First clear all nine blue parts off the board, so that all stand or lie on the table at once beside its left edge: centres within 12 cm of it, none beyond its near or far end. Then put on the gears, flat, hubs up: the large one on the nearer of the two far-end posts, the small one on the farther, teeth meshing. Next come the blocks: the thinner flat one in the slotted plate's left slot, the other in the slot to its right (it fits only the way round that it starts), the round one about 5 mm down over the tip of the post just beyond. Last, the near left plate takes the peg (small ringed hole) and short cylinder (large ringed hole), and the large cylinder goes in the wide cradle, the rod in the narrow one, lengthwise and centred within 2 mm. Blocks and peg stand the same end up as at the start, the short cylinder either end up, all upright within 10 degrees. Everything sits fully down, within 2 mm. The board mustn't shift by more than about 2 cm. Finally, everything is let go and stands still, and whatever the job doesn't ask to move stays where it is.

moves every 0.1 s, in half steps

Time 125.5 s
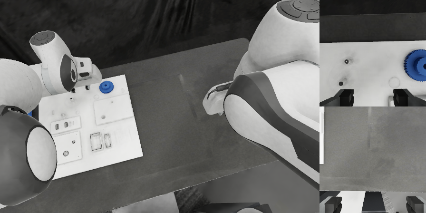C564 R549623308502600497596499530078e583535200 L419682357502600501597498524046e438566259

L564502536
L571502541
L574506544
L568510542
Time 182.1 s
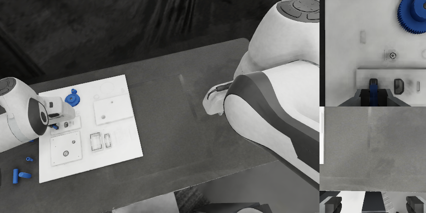C564 R549623308502600497596499530078e583535200 L395690321501600500596499526008e428556248

hold
hold
hold
hold
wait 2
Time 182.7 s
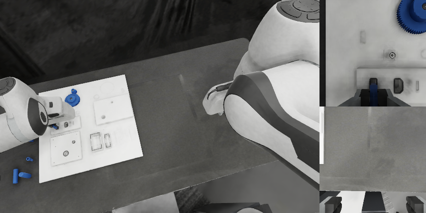C564 R549623308502600497596499530078e583535200 L395690321501600500597499526008e428556247

L500502500
L499506502
L499508502
L499510504
L499512504
L499514504
L499514504
L499512504
L499512504
L498512506
L498512506
L498510506
L498508506
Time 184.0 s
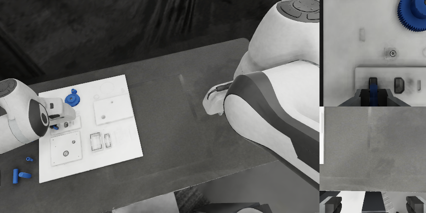C564 R549623308502600497596499530078e583535200 L395691320501600500597499526008e428556248

L497504508
L497502508
L498502506
L499502504
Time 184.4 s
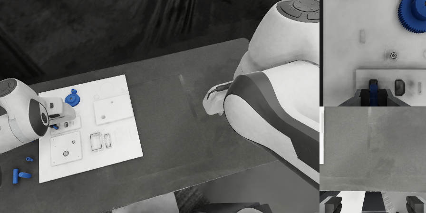C564 R549623308502600497596499530078e583535200 L395691321501600501597499526008e428556248

hold
hold
hold
hold
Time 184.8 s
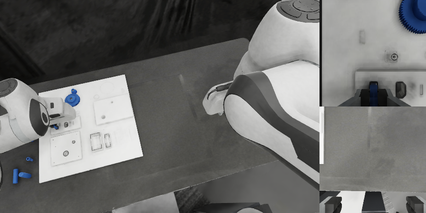C564 R549623308502600497596499530078e583535200 L395692321501600500597499526008e427557249

L501496498
L501496498
L501496498
L501496498
hold
L501500498
hold
L501504498
L501506498
L501508498
L501510498
L501510498
L501510498
L501510498
L501510498
L501510498
L501508498
L501506498
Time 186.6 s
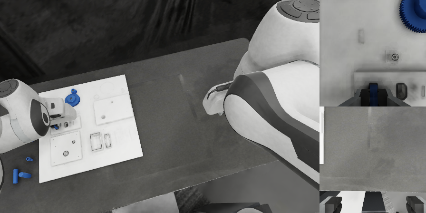C564 R549623308502600497596499530078e583535200 L395693321501600500597499526008e427558249

L501504498
hold
hold
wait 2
L501500498499500502514
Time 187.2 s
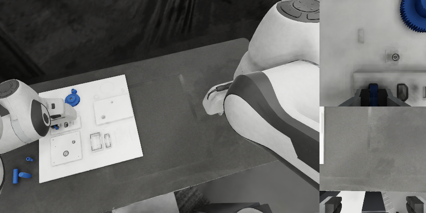C564 R549623308502600497596499530078e583535200 L395693321501600500597499526009e427558249

L501500498499500502514
L501498498499500502511
L498496499
L496494501
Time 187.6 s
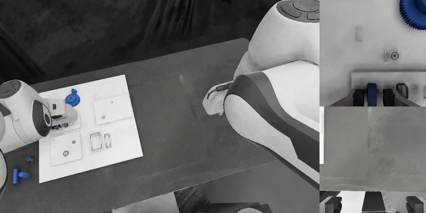C564 R549623308502600497596499530078e583535200 L395694321501600500597499525022e428558250

L496494501
L498476499
L501460498
L492434493
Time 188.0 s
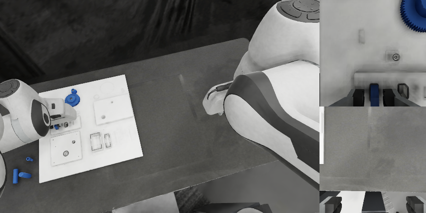C564 R549623308502600497596499530078e583535200 L394692321500600501597500525022e428557249

L482414485
L458428467
L437448454
L424470443
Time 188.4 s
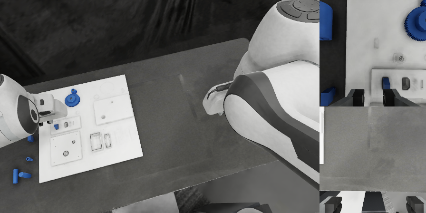C564 R549623308502600497596499530078e583535200 L388684320499600502596501527022e428553244

L423492440497504495500
L432500446497506495500
L445504456497506495500
L465502472497506495500
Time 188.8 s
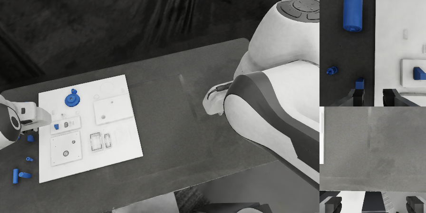C564 R549623308502600497596499530078e583535200 L376683312499600501596501527022e423552241

L477510482499504496500
L484516486499504496500
L485520489499504496500
L484522491499504496500
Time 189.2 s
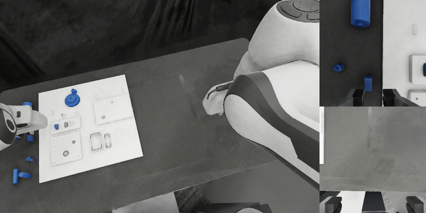C564 R549623308502600497596499530078e583535200 L374685310499600500596501527022e422553241

L484520492
L486516497
L489516503
L489520507
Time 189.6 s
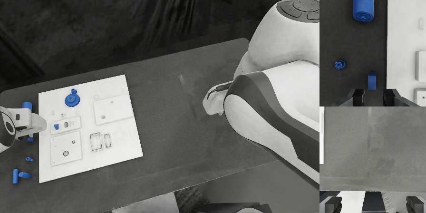C564 R549623308502600497596499530078e583535200 L373686308500600500596501527022e421554241

L491524508
L491520508
L491516509
L491510509
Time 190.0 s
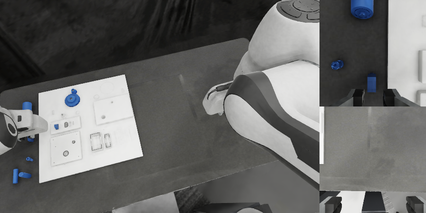C564 R549623308502600497596499530078e583535200 L373689308500600500596501527022e420555242

L491506509
L491504509
L491504509
L493506508
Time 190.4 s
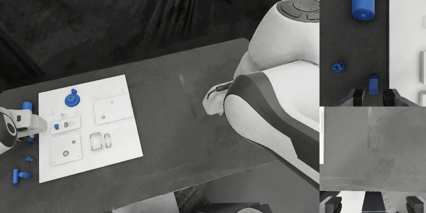C564 R549623308502600497596499530078e583535200 L372689308499600500597501526022e420555242

L496506507
L501504504
L503502503
L506500502
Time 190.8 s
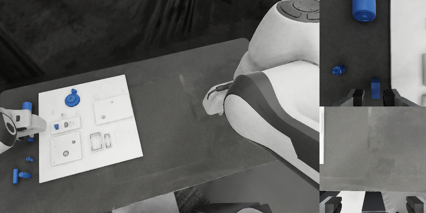C564 R549623308502600497596499530078e583535200 L371690309500600501597499525022e419556243

L504498501
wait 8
L500506500
L500512500
L500516500
